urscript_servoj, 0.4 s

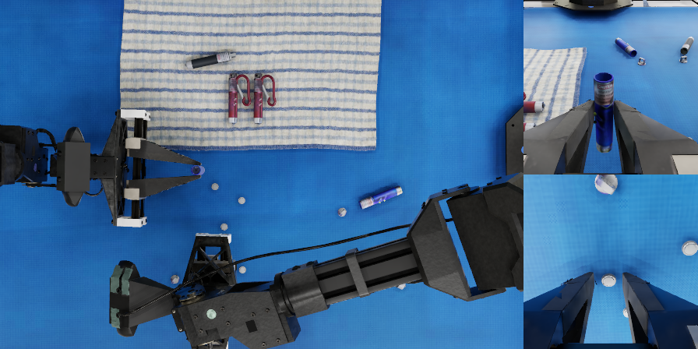R joints 19 46 -29 0 74 21, -175 44 12, 1 -2 -100, 100 -4 1, 18. L joints -2 31 62 1 -93 -1, -16 71 70, -5 -100 -1, -100 5 0, 12. Camera -20 -14 860, 0 -1 -100, -2 -100 1
servoj([0.3373, 0.8088, -0.5084, -0.0013, 1.2882, 0.3723]) # right
rq_move(175) # right
servoj([-0.0335, 0.5410, 1.0890, 0.0207, -1.6247, -0.0126]) # left
rq_move(204) # left

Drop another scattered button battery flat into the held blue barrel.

servoj([0.3283, 0.7828, -0.5240, -0.0018, 1.3261, 0.3644]) # right
rq_move(237) # right
rq_move(255) # left
